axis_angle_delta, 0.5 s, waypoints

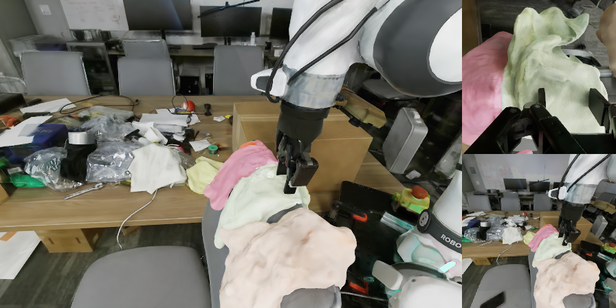R 355 157 369, 1 0 -100, -56 83 -1, 50. Camera 303 507 665, 37 -73 -58, -88 -47 3

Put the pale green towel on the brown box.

position: 0.1 0.0 -0.1; rotation: 0.35 -0.93 -0.07 0.2; gripper: 5.0
